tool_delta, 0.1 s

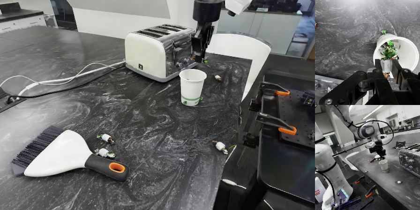R 139 224 568, 1 100 2, -51 3 -86, 22. Camera 385, 0 59 81, 100 0 0

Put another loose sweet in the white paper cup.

R490529533498501503479
